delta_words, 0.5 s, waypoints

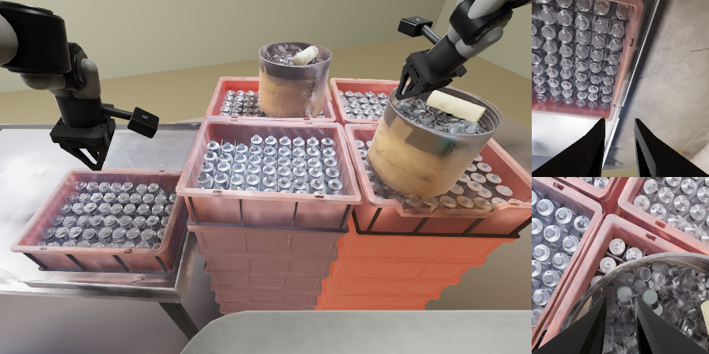R 296 276 518, -20 89 42, 91 0 42, 23. L -309 322 358, -21 98 -5, 18 -1 -98, 23. Base. Camera 1432, 0 71 70, 100 0 0

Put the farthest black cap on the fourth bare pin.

R right 5 down 33 near 2 tipaway 0 close 1 L right 0 tipaway 0 close 1 B500500500
